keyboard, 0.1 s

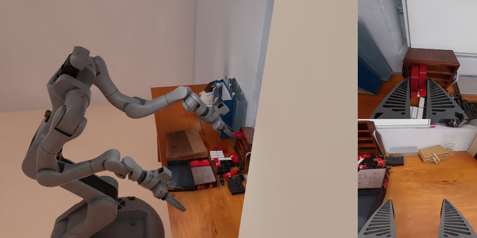R 16 1240 1141, 74 67 7, 10 0 -100, 119. L 293 1140 1526, 68 72 18, 24 2 -97, 40. Base. Camera 1328, 0 56 83, 100 0 0

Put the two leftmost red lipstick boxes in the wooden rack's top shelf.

R> x1 L> d3 f1 x5
